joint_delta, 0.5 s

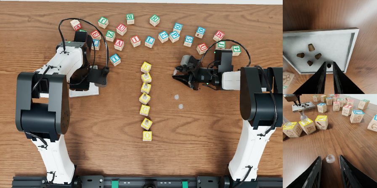R joints 1 127 60 12 -60 -51, 418 -108 14, 28 86 -43, 95 -32 -2, 37. L joints -5 118 77 -51 -11 84, 362 261 20, -2 20 -98, -100 -5 1, 16. Camera 20 42 877, 34 -1 -94, 0 -100 2

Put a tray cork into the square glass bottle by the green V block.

R500500500502501500472 L499511501499499499499
